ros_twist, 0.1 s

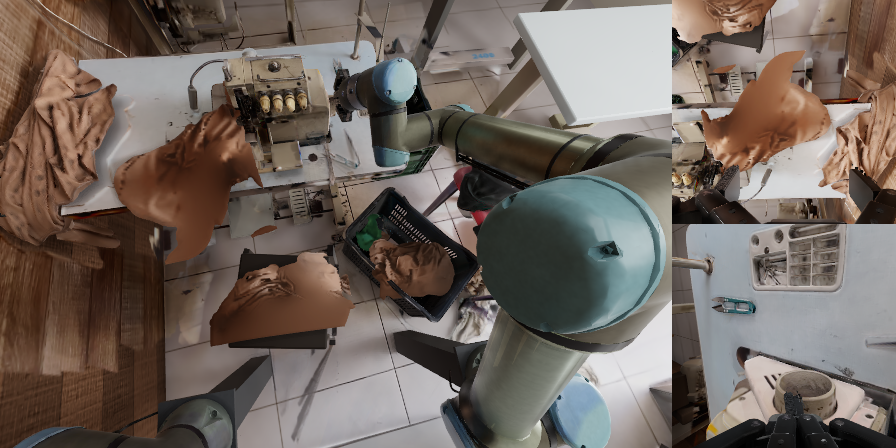R 780 -62 105, 61 22 -76, -78 -3 -63, 0. L 373 412 436, 49 0 -87, 0 100 0, 88. Camera 229 64 702, 29 -12 -95, -15 -99 8

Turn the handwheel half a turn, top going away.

right_twist: {linear: {x: 0.024, y: 0.006, z: 0.001}, angular: {x: 0.00, y: 0.00, z: 0.00}}
right_gripper: {position: 0.000}
left_twist: {linear: {x: 0.000, y: 0.000, z: 0.000}, angular: {x: 0.00, y: 0.00, z: 0.00}}
left_gripper: {position: 0.088}
